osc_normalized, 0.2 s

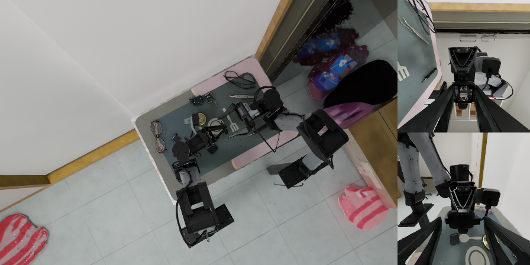R 290 -16 159, 0 100 0, 100 0 -2, 75. L 292 0 159, 1 -100 0, 2 0 100, 37. Camera 193 158 1288, 11 -7 -99, -50 -86 0

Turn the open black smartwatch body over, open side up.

[-0.002, -0.062, 0.002, 0.006, 0.003, -0.008, -0.53, 0.000, 0.000, 0.000, 0.000, 0.000, 0.000, 0.30]
